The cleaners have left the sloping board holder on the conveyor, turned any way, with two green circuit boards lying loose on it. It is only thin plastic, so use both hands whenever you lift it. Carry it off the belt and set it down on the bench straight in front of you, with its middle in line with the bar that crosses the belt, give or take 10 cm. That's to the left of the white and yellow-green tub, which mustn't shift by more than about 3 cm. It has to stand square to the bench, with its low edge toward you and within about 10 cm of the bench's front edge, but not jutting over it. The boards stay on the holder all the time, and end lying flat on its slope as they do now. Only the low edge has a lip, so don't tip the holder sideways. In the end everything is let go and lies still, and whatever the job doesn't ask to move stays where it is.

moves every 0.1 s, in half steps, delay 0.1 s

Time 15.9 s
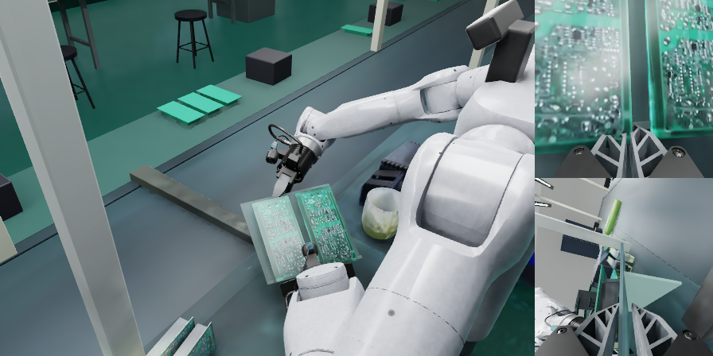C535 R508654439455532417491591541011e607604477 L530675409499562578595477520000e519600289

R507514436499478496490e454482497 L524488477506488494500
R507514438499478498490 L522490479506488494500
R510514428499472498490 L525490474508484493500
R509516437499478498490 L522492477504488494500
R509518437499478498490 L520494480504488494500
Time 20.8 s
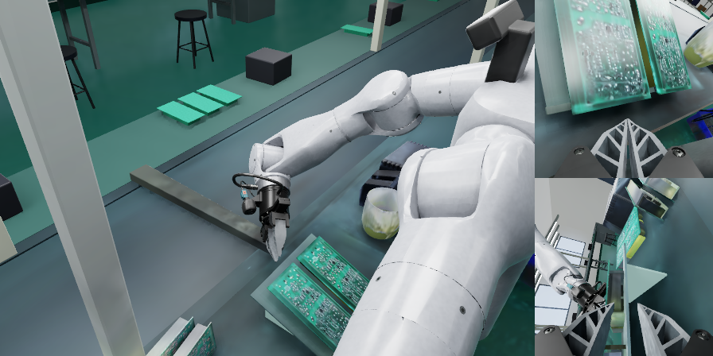C535 R511663409504532405473591530022e572600460 L549681369492558581581456539000e520583281

R499464528501516502500 L497476480497506499500
R503490520501506502500e513482519 L499492492
R500502506e496490501 L504500499
R501506504 L504500499
R498504501 L504498499
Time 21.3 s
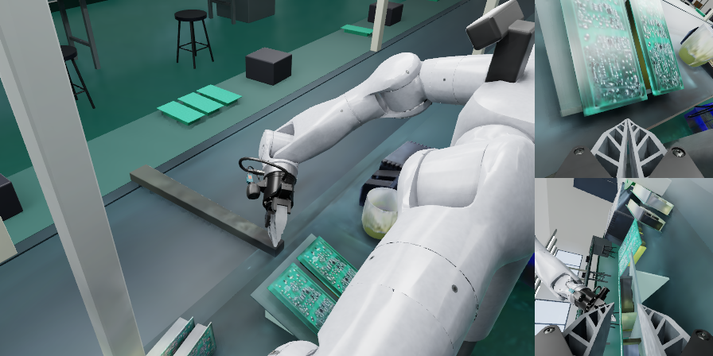C535 R510657413495532405475591532022e578595469 L548678366495558581582456537000e516577282

R498506501
hold
hold
hold
hold
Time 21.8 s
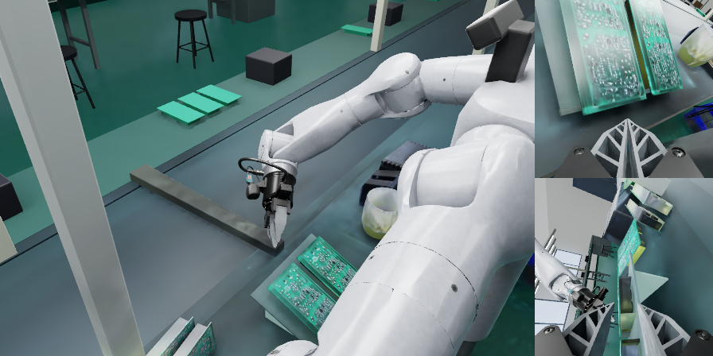C535 R510658413495532405475591532023e578595469 L549677366495558581581456537000e516576282

hold
hold
hold
hold
hold
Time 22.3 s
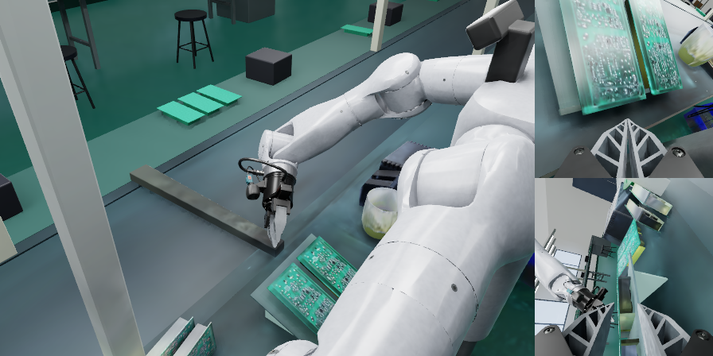C535 R510658413495532406475591533023e578595469 L549677366495558581581456537000e516576282

hold
hold
hold
hold
hold
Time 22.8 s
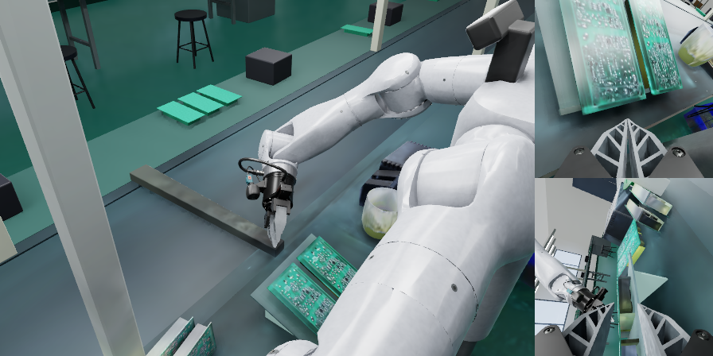C535 R510658413495532406475591533023e578595469 L549677366495558581581456537000e516576282

done
